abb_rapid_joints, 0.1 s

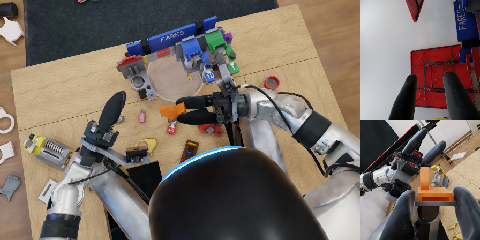R joints -26 -42 23 -3 70 17 44, 249 -27 391, 31 95 -1, 75 -25 -61, 38. L joints -31 60 -30 4 58 -18 37, 315 82 421, 63 -74 22, 35 2 -94, 30. Camera 118 34 942, 21 -9 -97, -38 -92 0
T_ROB_R: MoveAbsJ [-26.1,-41.6,22.8,-3.4,69.7,17.3,44.0], vmax, fine, tool0;
T_ROB_R: g_MoveTo 37.9;
T_ROB_L: MoveAbsJ [-30.8,60.4,-29.8,4.0,57.5,-17.8,37.5], vmax, fine, tool0;
T_ROB_L: g_MoveTo 29.8;

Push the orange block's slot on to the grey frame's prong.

T_ROB_R: MoveAbsJ [-24.3,-39.4,21.5,1.6,77.0,19.4,49.0], vmax, fine, tool0;
T_ROB_R: g_MoveTo 0.0;
T_ROB_L: MoveAbsJ [-34.4,57.4,-34.6,6.9,68.7,-18.3,46.3], vmax, fine, tool0;
T_ROB_L: g_MoveTo 31.3;
